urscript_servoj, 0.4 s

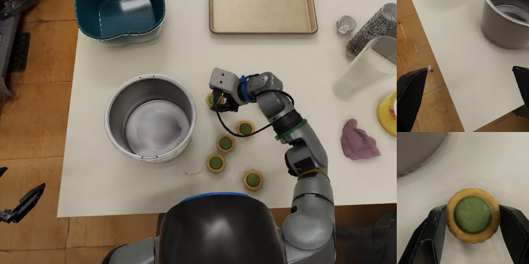R joints -58 -29 28 21 6 43 64, 359 -50 27, 21 62 -76, 94 -33 -2, 47. L joints 51 69 90 -5 -39 47 -84, 161 350 192, 73 -37 -58, -44 -90 2, 82. Camera 79 24 665, 29 -3 -96, -10 -100 0
servoj([-1.0112, -0.5071, 0.4950, 0.3642, 0.1092, 0.7437, 1.1120]) # right
rq_move(107) # right
servoj([0.8824, 1.2030, 1.5746, -0.0789, -0.6877, 0.8267, -1.4642]) # left
rq_move(0) # left

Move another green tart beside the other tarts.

servoj([-0.9392, -0.7058, 0.5230, 0.0981, 0.1751, 0.5027, 1.4309]) # right
rq_move(117) # right
